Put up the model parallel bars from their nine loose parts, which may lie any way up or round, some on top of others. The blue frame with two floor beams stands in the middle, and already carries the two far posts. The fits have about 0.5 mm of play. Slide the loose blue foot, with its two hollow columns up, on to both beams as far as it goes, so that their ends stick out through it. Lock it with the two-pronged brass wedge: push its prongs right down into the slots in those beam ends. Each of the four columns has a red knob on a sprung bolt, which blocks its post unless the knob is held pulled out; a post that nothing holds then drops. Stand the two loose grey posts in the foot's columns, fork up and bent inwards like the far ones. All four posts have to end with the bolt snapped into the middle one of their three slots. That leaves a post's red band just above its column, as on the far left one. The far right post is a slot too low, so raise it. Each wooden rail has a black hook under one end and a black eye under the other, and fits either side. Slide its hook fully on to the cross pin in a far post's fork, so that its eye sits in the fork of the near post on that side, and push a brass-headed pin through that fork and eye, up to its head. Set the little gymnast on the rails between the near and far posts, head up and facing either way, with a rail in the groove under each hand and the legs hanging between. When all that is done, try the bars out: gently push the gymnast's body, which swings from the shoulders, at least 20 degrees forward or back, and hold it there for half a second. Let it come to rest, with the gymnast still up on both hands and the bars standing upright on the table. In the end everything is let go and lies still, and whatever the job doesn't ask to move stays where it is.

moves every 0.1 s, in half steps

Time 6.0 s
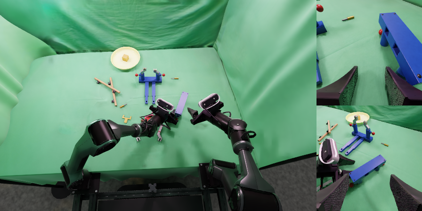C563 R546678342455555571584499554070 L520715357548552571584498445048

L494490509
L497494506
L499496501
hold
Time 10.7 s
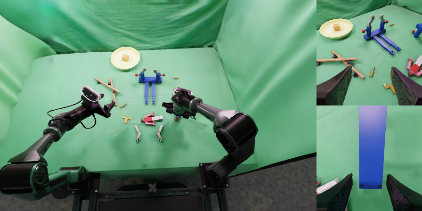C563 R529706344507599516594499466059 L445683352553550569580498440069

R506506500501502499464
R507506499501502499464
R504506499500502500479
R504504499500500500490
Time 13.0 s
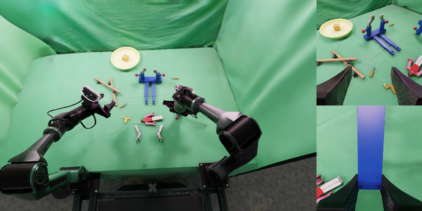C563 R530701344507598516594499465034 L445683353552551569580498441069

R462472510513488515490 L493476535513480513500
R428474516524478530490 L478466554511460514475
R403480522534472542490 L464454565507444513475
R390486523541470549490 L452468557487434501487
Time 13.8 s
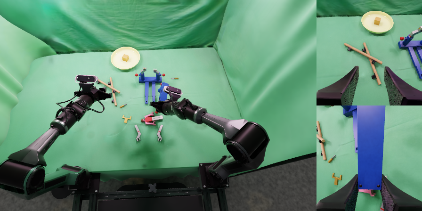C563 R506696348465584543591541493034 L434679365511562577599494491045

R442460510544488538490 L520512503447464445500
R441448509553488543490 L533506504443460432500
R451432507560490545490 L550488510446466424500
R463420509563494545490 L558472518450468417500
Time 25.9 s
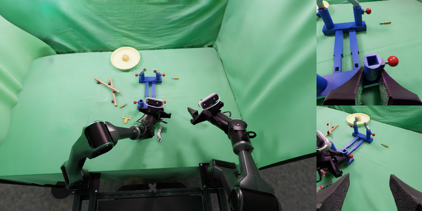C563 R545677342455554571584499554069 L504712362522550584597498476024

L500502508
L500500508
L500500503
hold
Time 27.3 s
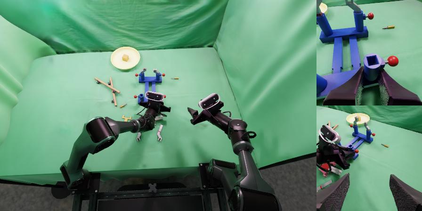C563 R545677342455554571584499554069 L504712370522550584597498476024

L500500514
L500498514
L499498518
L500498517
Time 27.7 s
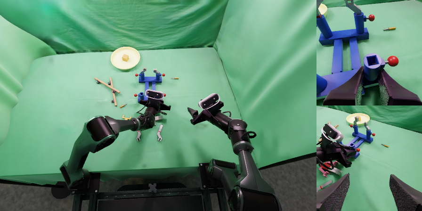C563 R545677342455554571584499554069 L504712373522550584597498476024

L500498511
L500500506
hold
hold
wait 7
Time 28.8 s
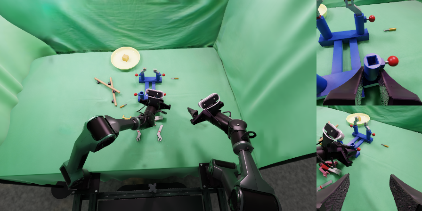C563 R545677342455554571584499554069 L504712374522550584597498476024

L500498503501500501516
L500498503501500501516
L499500499501500501511
L500502494
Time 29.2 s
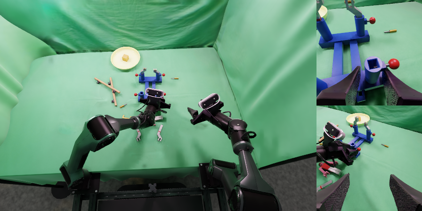C563 R545677342455554571584499554069 L504712375522550584597498476039

L500502494
L500502494
L499502496
L497502497
L497504497
L497498486
L497492477499500499500
L494482463
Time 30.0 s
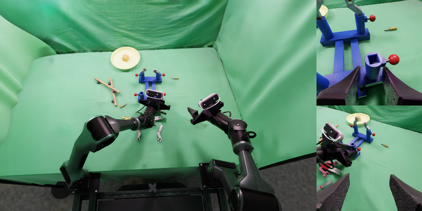C563 R545677342455554571584499554069 L503713373521550584597500476039

L493470453
L477470441496498496500
L464474434491496497500
L436480414487494499500
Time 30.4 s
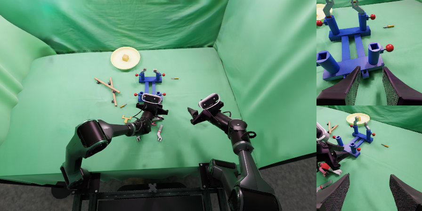C563 R545677342455554571584499554069 L499708362521552583597500475039

L416484397484492499500
L397492390484492499500
L390498392484492499500
L382508400486492500500
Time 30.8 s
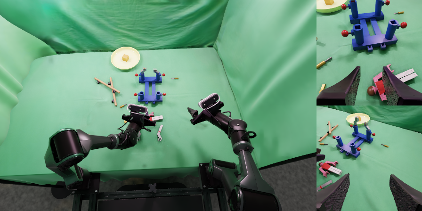C563 R545677342455554571584499554069 L481706344518559579598500478039

L376516406486492500500
L388522426487492501500
L403526444489492500500
L433526468493494499500
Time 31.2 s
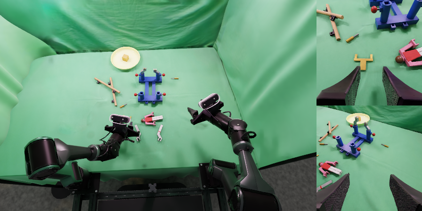C563 R545677342455554571584499554069 L463710332513564575598501482039

L456528485493494499500
L480516497
L493506501
L497504500
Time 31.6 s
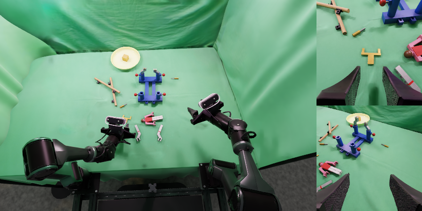C563 R545677342455554571584499554069 L459712331513565575599500483039

L496506499
L496506499
L496506499
L499504499
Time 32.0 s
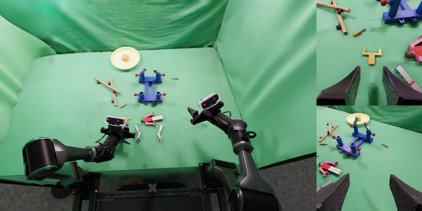C563 R545677342455554571584499554069 L459712331513565575599500484039

L500504497
L500504497
hold
hold
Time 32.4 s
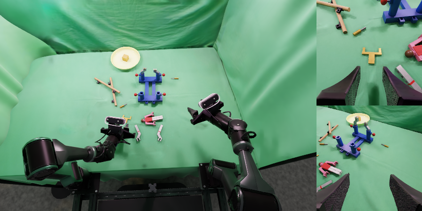C563 R545677342455554571584499554069 L459712331513566574599499484039

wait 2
L504514518501500499500
L506528537
L507522532
L514516534506502497500
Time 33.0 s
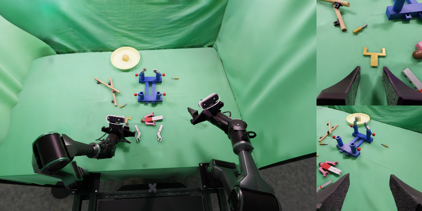C563 R545677342455554571584499554069 L458717334512567573599500484039

L514512537506502497500
L512506531506500497500
L511502525506500497500
L510504521
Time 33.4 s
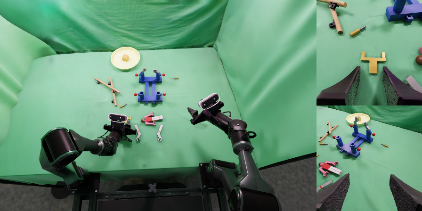C563 R545677342455554571584499554069 L459719338513566574599500483039

L509504514
L506504508
L503504503
L503504503
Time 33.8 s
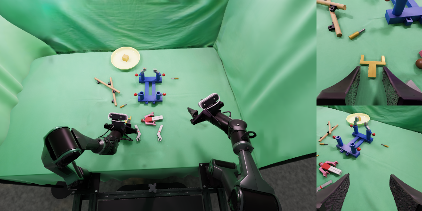C563 R545677342455554571584499554069 L460719339513564575599499483039

L504504501500500500467
L504504501500500500467
L503504500499502499481
L503504497497502500493
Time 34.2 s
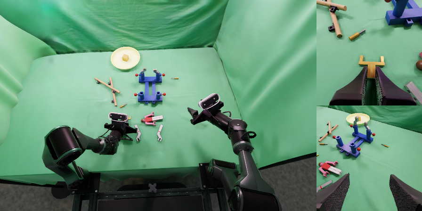C563 R545677342455554571584499554069 L460719340513564576599499484014

L503504497497502500493
L501504496499500501494
L500504497
hold
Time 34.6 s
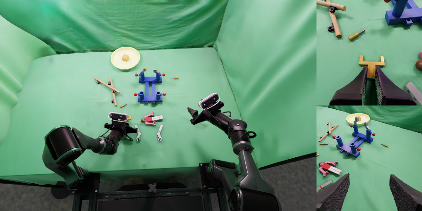C563 R545677342455554571584499554069 L460719340513564576599499483013

L500480497
L500458497
L500462497
L500466506
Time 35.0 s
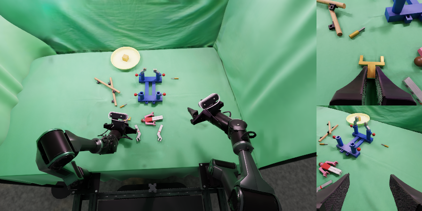C563 R545677342455554571584499554069 L460718338512568572598501483013

L501470510508498494490
L503472511508498494490
L501472513510498496490
L501472513510498496490
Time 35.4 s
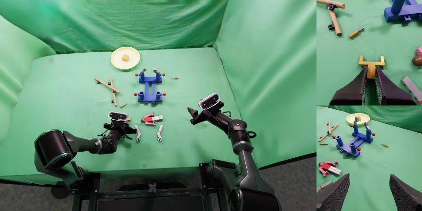C563 R545677342455554571584499554069 L460717338513568572598500482013

L501476513510498496490
L500482511508498497490
L497490509
L499494504
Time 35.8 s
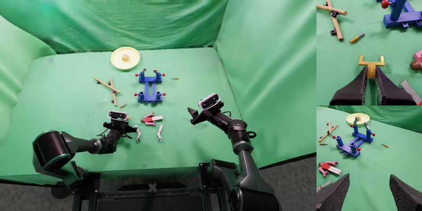C563 R545677342455554571584499554069 L460715339513565575599499483013

hold
hold
hold
hold
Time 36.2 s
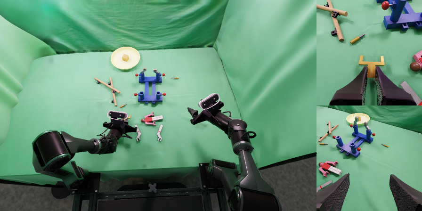C563 R545677342455554571584499554069 L460714339513565575599499483013

L510480501501510507490
L521458501503522511490
L545446500510550527490
L562444494516570538490
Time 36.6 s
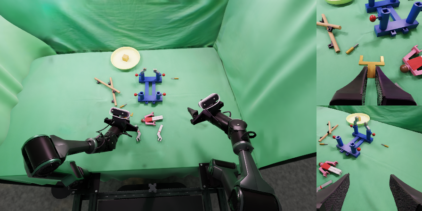C563 R545677342455554571584499554069 L465707340521562575595507468013

L566454487522582549490
L568460483527588555490
L555472478532586559490
L547478476534584559490
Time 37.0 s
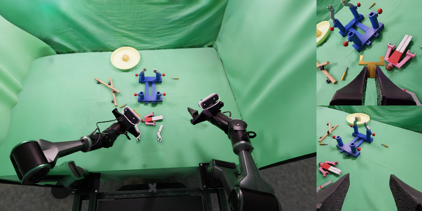C563 R545677342455554571584499554069 L475699339539559571564538433013

L535486476537580562490
L525492477537578565490
L515500482539574569490
L508504486539572569490
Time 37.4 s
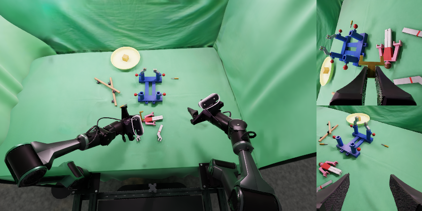C563 R545677342455554571584499554069 L480697336548559565513568428013

L501508493539570572490
L494510500539568575490
L490512513539566578490
L486512523537562579490
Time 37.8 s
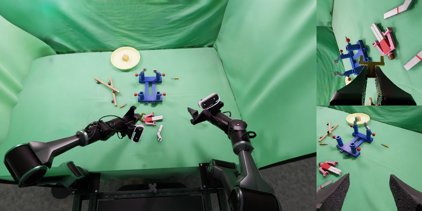C563 R545677342455554571584499554069 L480696336549563560465577447013

L486512540534558585490
L488514552533554589490
L499512578529546593490
L511510595525538595490
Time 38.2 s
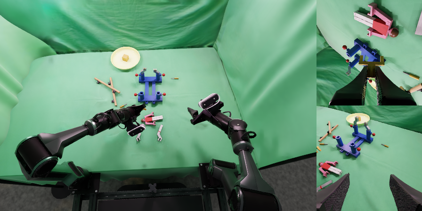C563 R545677342455554571584499554069 L481696348535571561418554484014

L533518597513526589490
L549526593508518583490
L547542572502510572490
L540554553500504562490
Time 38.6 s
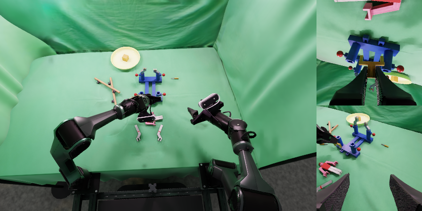C563 R545677342455554571584499554069 L491699364511577563402518496014

L519558530499502547490
L506556514499500533490
L494538503499500521490
L493522499499500513490
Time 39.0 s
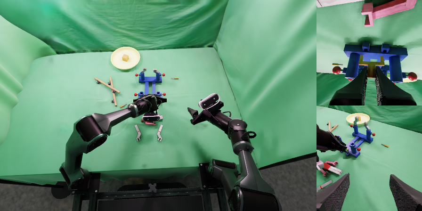C563 R545677342455554571584499554069 L494706367502577564400504498014

L490510496499500510490
L490508496497498509490
L491508494499498507490
L491510494499498507490
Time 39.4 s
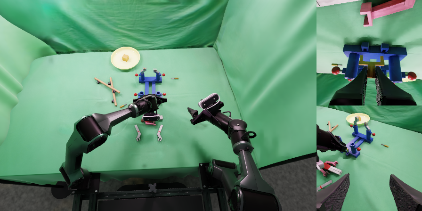C563 R545677342455554571584499554069 L494706367501577564400503497014

L493510496499500507490
L494508497
L497506497
hold
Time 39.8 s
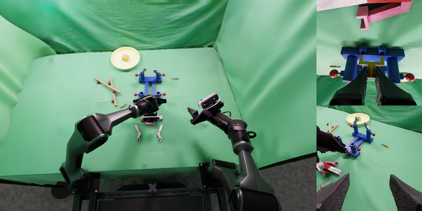C563 R545677342455554571584499554069 L493707367499577563400501497014

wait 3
L497506503
L496510504
L496508504
L496506504
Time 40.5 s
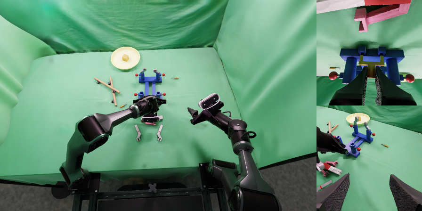C563 R545677342455554571584499554069 L493707367498577563400500497014

L497504503
L497504503
L496504501
L499504501
L499502501
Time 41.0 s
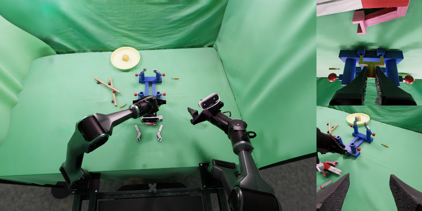C563 R545677342455554571584499554069 L493708367498578563400499498014

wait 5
L501496501
L503494503501500499490
L503494503
L503494503
L503494503
L503494503
L503494503
L503494503
L503494503
L503494503
